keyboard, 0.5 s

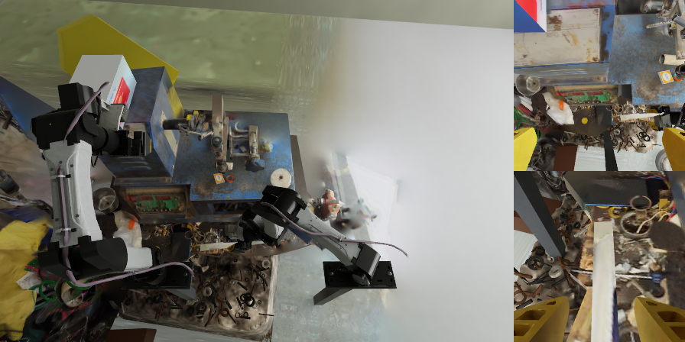R -126 1138 331, -81 58 -10, -11 1 99, 47. L -360 618 438, 2 89 46, 100 -1 -1, 94. Camera 1193, -1 86 50, 100 1 0

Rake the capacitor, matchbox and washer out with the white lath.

R> d15 f37 k1 e1 l1 z5
